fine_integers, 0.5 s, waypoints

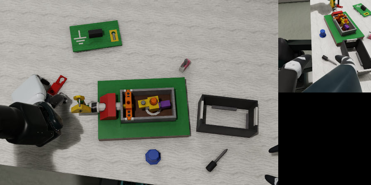R 352 -258 225, 8 79 -61, 99 -11 -1, 48, tips -5 58 202, 1 119 199, -12 80 139, -35 88 135, -57 99 133. L 515 285 27, 38 -35 -85, 55 83 -10, 43, tips -16 74 181, -7 170 173, 5 111 123, 28 117 119, 51 127 115. Camera 196 -3 1006, 33 5 -94, 14 -99 0
35209,-25791,22524,-17827,-15868,-8630,4751,-545,5807,20162,86,11933,19872,-1206,8007,13852,-3493,8837,13462,-5730,9932,13338,51509,28466,2743,7249,25292,-3307,4272,-1619,7424,18100,-726,16954,17310,488,11109,12334,2801,11729,11882,5127,12724,11507

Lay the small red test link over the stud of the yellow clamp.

35208,-25791,22522,-17843,-15867,-8612,5025,-554,5887,20155,83,11911,19868,-1205,8008,13849,-3493,8837,13462,-5730,9932,13338,51430,28346,2352,7321,25270,-3365,97,-1510,8484,18504,-694,16213,17275,488,11109,12334,2801,11729,11882,5127,12724,11506
